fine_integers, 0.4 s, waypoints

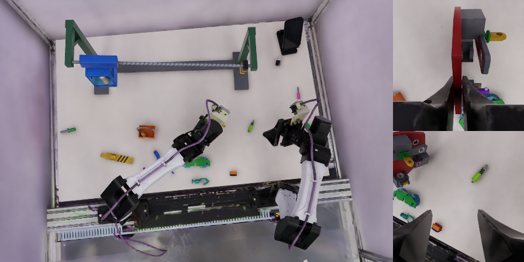R 239 -288 183, 62 49 -62, 19 -85 -48, 61. L 282 -46 152, 56 -34 -75, -63 -77 -13, 8. Camera 40 21 1391, 19 -3 -98, -10 -99 1
23894,-28764,18337,-24220,-93,-9285,6059,28216,-4621,15191,26451,-10214,10472,793

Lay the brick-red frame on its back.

23921,-27561,18320,-24015,179,-9717,6022,27724,-4543,19290,24303,-6825,8895,0
